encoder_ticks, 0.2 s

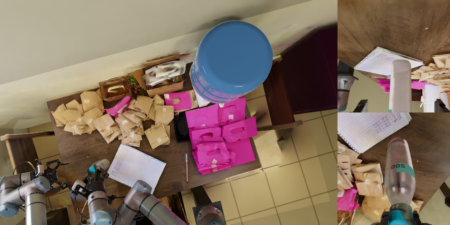R joints 133 -81 108 -153 -105 20, 430 183 267, 61 21 -77, -33 94 0, 33. L joints 105 -73 112 -90 -150 131, 433 327 164, -8 -92 -38, 100 -7 -4, 88. Camera 518 -209 1534, 7 -1 -100, -23 -97 -1
3566,1125,3271,305,855,2272,33,3244,1215,3321,1027,341,3544,88

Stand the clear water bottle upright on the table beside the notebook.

3601,1173,3276,259,838,2295,0,3183,1269,3350,975,319,3594,88
